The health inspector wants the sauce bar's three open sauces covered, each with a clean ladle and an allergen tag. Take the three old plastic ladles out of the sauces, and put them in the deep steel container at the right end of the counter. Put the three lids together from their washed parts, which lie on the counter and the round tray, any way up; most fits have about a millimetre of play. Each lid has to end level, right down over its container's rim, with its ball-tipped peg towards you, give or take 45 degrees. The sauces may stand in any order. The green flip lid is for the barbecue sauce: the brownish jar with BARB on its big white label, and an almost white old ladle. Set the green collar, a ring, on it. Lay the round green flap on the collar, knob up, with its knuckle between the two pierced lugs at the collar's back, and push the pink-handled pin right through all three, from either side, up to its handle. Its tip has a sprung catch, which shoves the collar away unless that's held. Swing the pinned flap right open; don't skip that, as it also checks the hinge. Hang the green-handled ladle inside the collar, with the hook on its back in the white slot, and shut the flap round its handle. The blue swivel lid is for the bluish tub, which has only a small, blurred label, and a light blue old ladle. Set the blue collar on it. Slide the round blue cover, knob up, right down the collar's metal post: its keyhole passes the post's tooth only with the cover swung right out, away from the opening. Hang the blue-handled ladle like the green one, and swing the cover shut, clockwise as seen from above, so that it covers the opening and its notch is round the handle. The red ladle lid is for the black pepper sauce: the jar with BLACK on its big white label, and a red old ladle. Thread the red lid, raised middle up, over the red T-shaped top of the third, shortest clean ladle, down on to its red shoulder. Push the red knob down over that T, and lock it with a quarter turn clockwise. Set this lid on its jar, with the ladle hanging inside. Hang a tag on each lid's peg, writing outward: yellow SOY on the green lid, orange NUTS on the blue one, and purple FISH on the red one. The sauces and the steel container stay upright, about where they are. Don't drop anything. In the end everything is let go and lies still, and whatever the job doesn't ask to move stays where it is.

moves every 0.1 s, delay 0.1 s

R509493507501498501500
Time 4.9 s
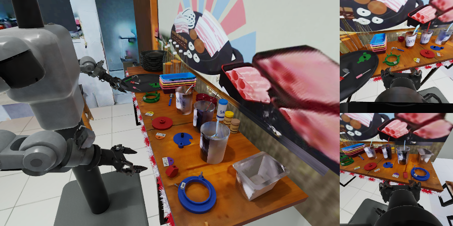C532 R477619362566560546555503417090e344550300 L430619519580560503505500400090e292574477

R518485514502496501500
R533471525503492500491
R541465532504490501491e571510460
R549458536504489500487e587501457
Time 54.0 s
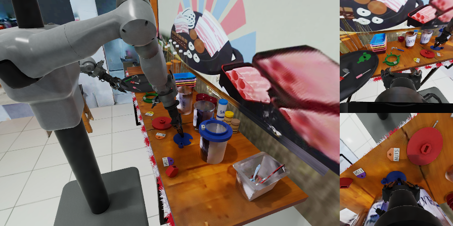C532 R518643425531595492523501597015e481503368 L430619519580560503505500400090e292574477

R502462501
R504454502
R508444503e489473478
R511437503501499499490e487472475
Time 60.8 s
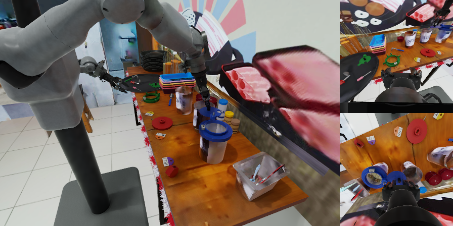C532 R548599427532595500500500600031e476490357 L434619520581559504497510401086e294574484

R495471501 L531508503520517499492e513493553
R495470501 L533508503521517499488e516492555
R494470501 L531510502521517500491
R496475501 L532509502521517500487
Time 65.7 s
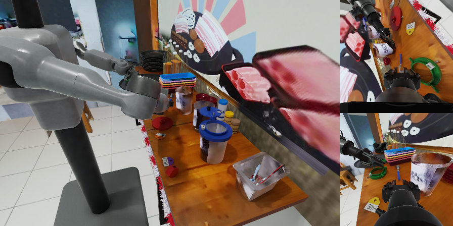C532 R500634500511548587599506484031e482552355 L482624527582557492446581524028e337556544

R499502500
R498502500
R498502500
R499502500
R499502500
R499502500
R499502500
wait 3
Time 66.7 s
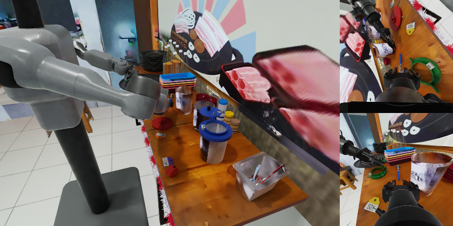C532 R499634501511548587599506484031e481553356 L482624527582557492446581525028e337556544

hold
R502506510501500498500
R503512521502501496500
R502517528502501495500
R500518531501500496500
R500515526
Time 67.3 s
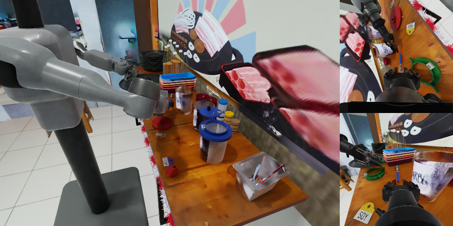C532 R502639509515545588598501483031e481557363 L482624527582557492446581525027e337556544

R500511521
R501508516
R502506514
R501503509501500499469
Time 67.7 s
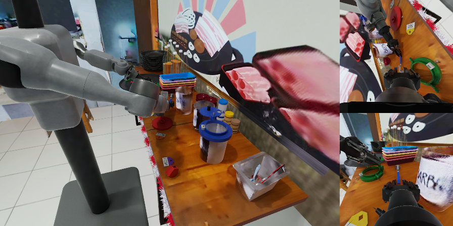C532 R502644517515545588599500483031e479561371 L482624527582557492446581525027e337556544

R500500504501500499469e497506501
R499500500500500500480
R500500499500501500487
R500500499500500500487
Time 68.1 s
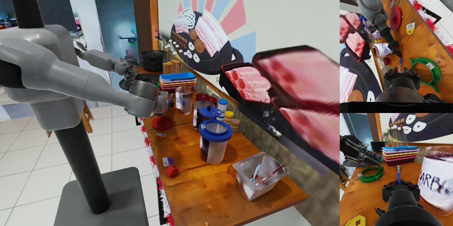C532 R502644518516544588598499482014e478563373 L482624527582557492446581525027e337556544

R500500499500500500487
hold
hold
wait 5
L505490491498502501500
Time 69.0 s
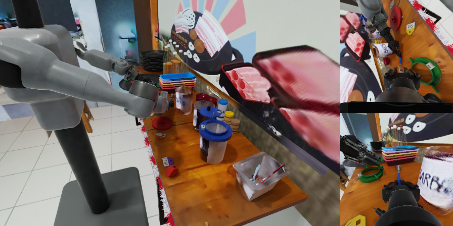C532 R502644518516544588598499482014e478563372 L482624527582557492446581525027e337556544

L510481481496503503500
L520466468494506503500
L525458459492508504500
L528452457492508504500
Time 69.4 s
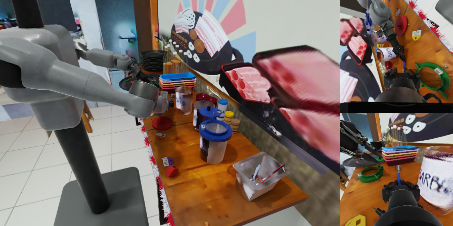C532 R502644518516544588598499482014e478563372 L488614516576562481442579522027e345562544

L529451456492508504500
L529451455492508504500
Re498506497 L529452456491507504500
Re497507497 L530456454491508505500
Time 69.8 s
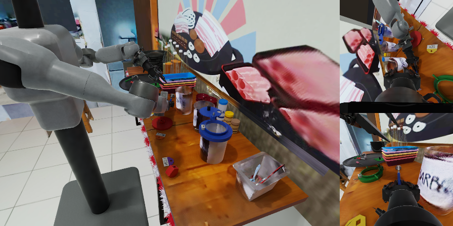C532 R502644518516544588598499482014e478563372 L497598499569564467439576520027e362573542

L531461453491508505500
L533469450490509506500
L534477447489509507500
L535488446489509508500
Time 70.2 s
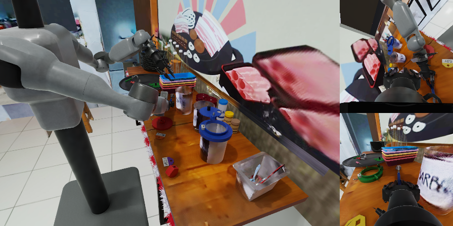C532 R502644517516544588598499482014e478564371 L509584478558564450434573517027e389578535

L535497445488510508500e556490478
L534508445488510508500e549489477
L535516448490509509500
L533520448490509509500
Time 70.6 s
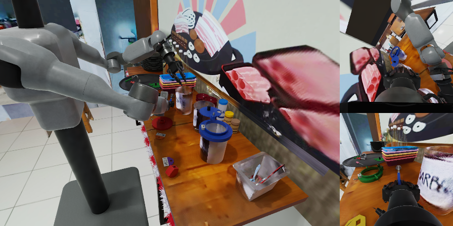C532 R502644518516544588598499482014e478565371 L523583454542559432429569516027e412576524

Re497506497 L532521451490508509500
Re497507497 L528520459491506508500
L524517465492506507500e530483475
L518512477494504505500e522481486
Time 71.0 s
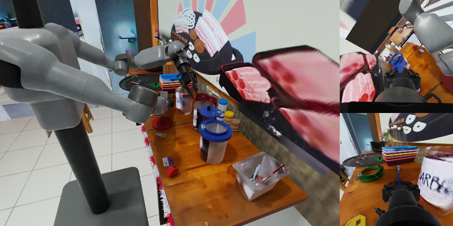C532 R502644518516544588598499482014e477566371 L534590433527552419425564516027e428574509

L514511487497502504500
R500488500 L507506494
R500477500 L503503499
R502463498500499499490 L501501502e500491510
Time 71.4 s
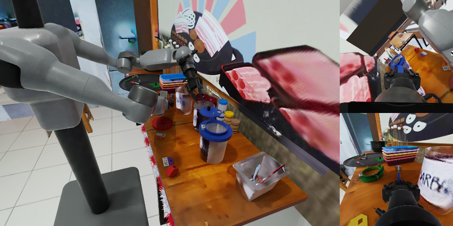C532 R501642517516545588598499483014e478565369 L538593427522550416423561516027e435569504

R503457495500497497490 Le500489511
R501460481499491492490 L500502503
R499467468498486488490
R501476455496483484490
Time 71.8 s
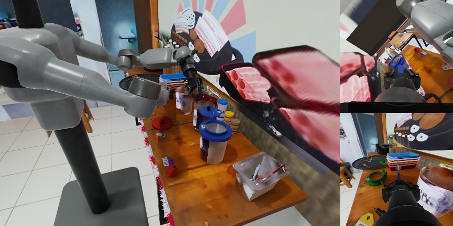C532 R499628513510545589599492493014e481555362 L538593427522550416422561516027e435566507

R501477451495482482490
R505477448492483482490 Le500492507
R508476448490483482490 Le500491508
R514474449488484481490 L500502502
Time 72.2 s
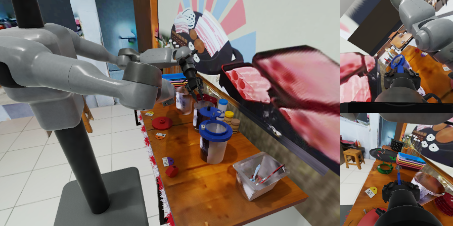C532 R498620494497553585593470522014e483539348 L538592427522549416422561515027e435565508

R516473450487486481490
R517472451486487481490e491457474
R517472452486487481490
R519472453486488481490
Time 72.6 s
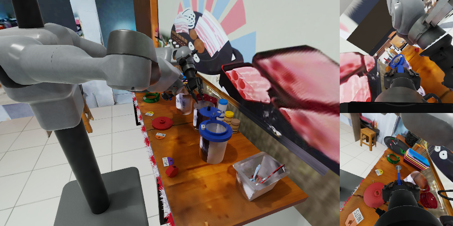C532 R503611471496572570572453552014e480520337 L538593427522550416422561516027e435563509

R520472453485489481490 Le500494505
R519472453485489481490 Le500493505
R518472454485489481490 L500501502
R518473454484489481490
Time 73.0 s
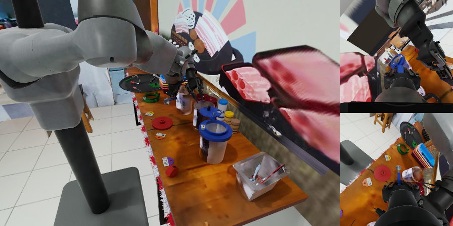C532 R509603453506584554551451571014e475507330 L538593427522550416422561516027e435562510

R518473454484488481490
R518472454485488481490
R519473453485489480490
R520473453484491480490
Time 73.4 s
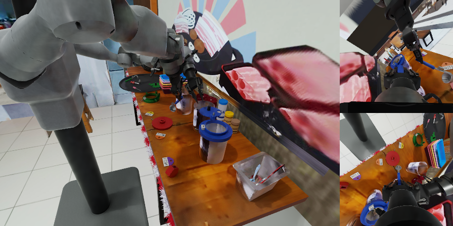C532 R517592431525591533521462590014e467495324 L538593427522550416422561516027e435562510

R520473454484492480490
R512483474491495488490
R502494492498498497490 Le500496503
Le500496503
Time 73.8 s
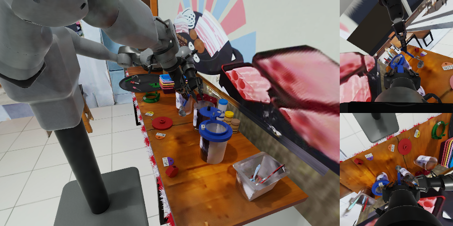C532 R522586420539589523508472596014e462490320 L538593427522549416422561516027e435562510

hold
hold
hold
R512489481494498491490
R524479462487496482490
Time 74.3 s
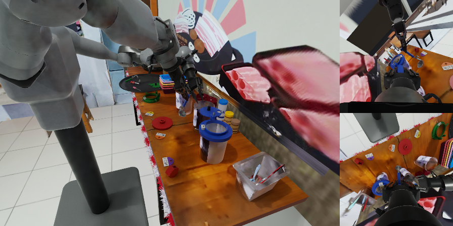C532 R524584417543588520505476597014e460489319 L538593427522550416422561516027e435561511

R529475457486498479490
R531477459487500479490
R527483465490501483490
R523487471492501486490
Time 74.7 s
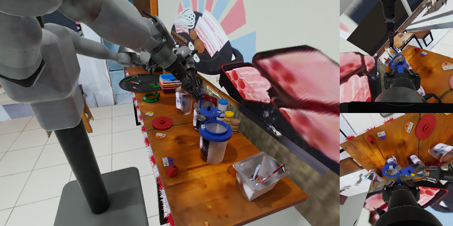C532 R537575400567574506498494600014e456486316 L538593427522550416422561516027e435561511

R516498479494501489490
R509508485496501492490
R501523492497501497490 Le500495504
R496533496 Le500494504
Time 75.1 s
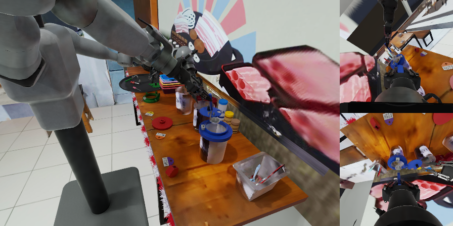C532 R543575394576565501499499600014e455486315 L538593427522550416422561516027e435561511

R494530499
R495524499
R497513500
R498507500
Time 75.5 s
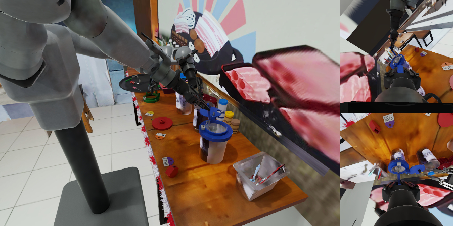C532 R541585394576565500500500600014e459488318 L538593427522550416422561516027e435559511

hold
hold
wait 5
R499500501
R497500501500502500490
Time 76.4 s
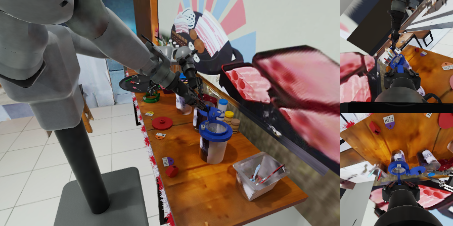C532 R541585394576565500500500600014e460488318 L538593427522550416422561516027e435559512

R495501502
R493502504500501501490
R495504502
R498505501
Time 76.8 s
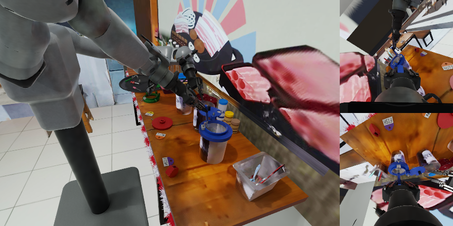C532 R539586394576565498502500600014e461488320 L538593427522550416422561516027e435559512

R498506500
R499506500
R499507500
R499507500
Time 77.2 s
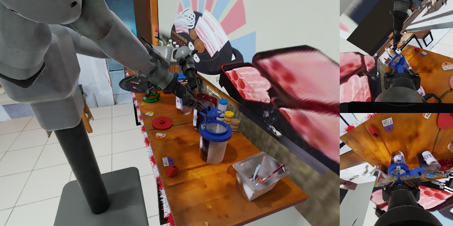C532 R539588394575566498502500600014e461489320 L538593427522550416422561516027e435559512

R499505500
R500504500
R500504499
R500505499
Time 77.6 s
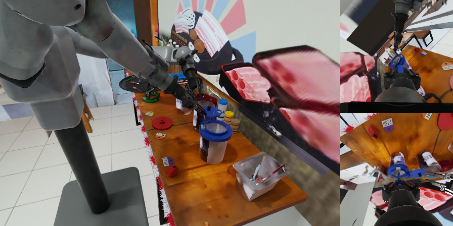C532 R539589395575566498502500600014e462489321 L538593427522550416422561516027e435559512

R500505499
R500500500
hold
hold
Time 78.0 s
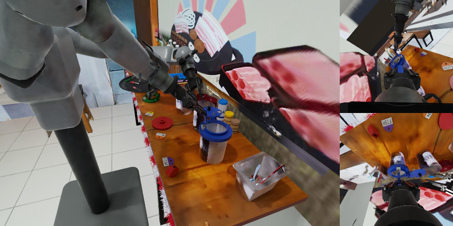C532 R539590395576565498502500600014e462489321 L538593427522550416422561516027e435559512

hold
hold
R499500500500500500514
R499500500500500500514
R499500500500500500512
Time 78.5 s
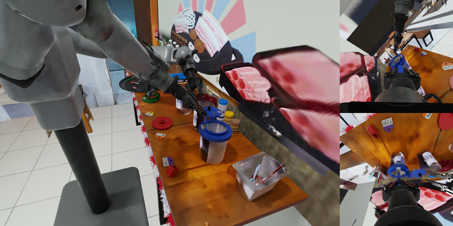C532 R539590395575566498502500600023e462489321 L538593427522550416422561516027e435559512

hold
hold
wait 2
R492491500 L497499512500498500500
R483484500 L494498525500495500500
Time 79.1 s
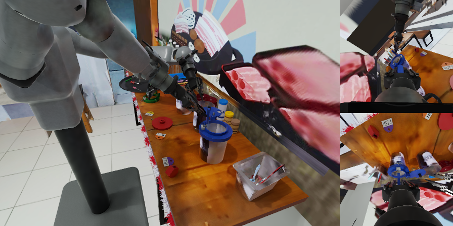C532 R538589394575566498502501600026e461489321 L538592429523550416422561515027e433560514

R479480503 L490497541500493500500
R479480505501500501500 L486495547500493499500
R489487512503501505500 L485493553500491499500
R499494518504502507500 L484493554500491499500
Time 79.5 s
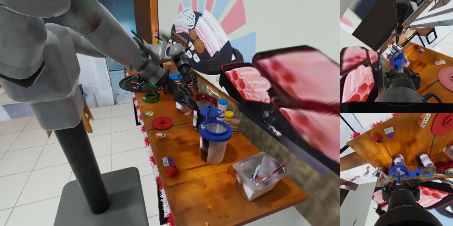C532 R530584395573568498503500600026e459486320 L534591446531550419421561507027e424561524

R513503529506504513490 L483493554500491499500e462508526
R519513539507506519490 L484493555499491500500e463508522
R527514546508507521485 L485493553499491500500
R527516550508507523490 L486494553500491500500
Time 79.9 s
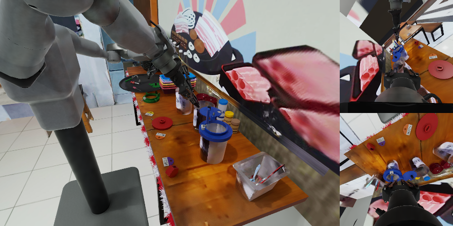C532 R535587409552585500512493599015e465488329 L527589473544550425421561495027e407562536

R526515545508507521492 L488495543500493499500
R524513539507506517500 L490496537500494499500
R516511527504505512493 L492497527500495500500
R512508520503503508495 L494497522500496500500e487504503
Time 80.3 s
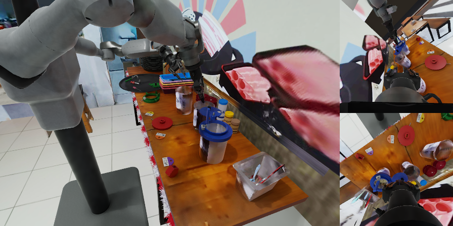C532 R542592423530595505522488597003e474492343 L523587487550549429422562488027e398561542

R505505511502501504500 L496498509e495506500
R503503503 L499500502
hold
hold
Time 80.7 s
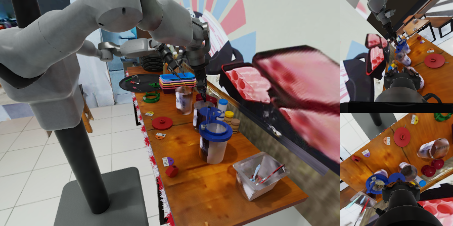C532 R544593427525597506525487596000e476495348 L522586491552549430423562486027e395562543

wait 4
R500511501
R500522501
R500527499
R501526498
R508516499
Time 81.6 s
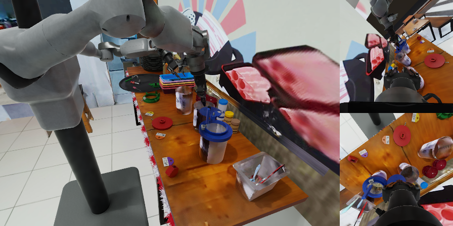C532 R545602428525596507525487596000e478498349 L522586491552549430423562486027e395562542

R515507499
R522501500
R524500500
R524500498
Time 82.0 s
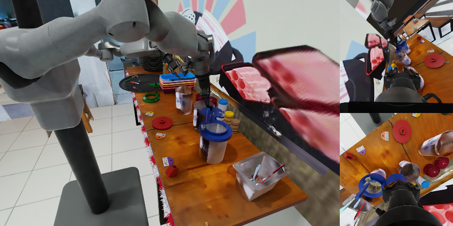C532 R552603428525597507524487596000e480501353 L522586491552549430423562486027e395562542

R524501496
R523501492
R522500489
R521500485
